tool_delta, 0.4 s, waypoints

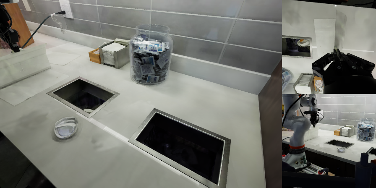R -560 227 614, 2 100 -1, -88 2 47, 9. Camera 399, 1 61 79, 100 -2 0

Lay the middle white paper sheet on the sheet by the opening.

R508402590498500498492
